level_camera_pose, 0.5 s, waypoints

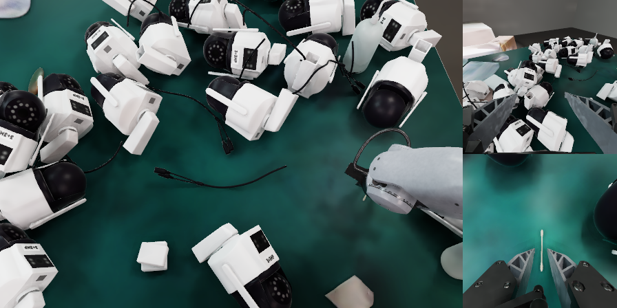R 320 799 307, 18 94 29, 84 1 -54, 21. L -454 504 120, 23 55 80, 96 3 -29, 83. Camera 816, 0 90 44, 100 0 0
R580700327518594529584501446021 L387626280523555580596503471083

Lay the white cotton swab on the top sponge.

R581701327518594529584500446021
